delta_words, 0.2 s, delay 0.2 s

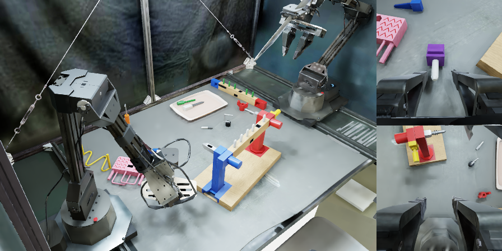R 339 449 989, -34 90 -29, -63 1 77, 31. L -55 735 657, -1 69 73, 100 0 1, 36. Camera 755, 0 60 80, 100 0 0

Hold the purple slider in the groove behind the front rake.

R left 4 down 2 tipaway 1 cw 1 L left 5 up 2 away 3 tipaway 1 ccw 1 close 1
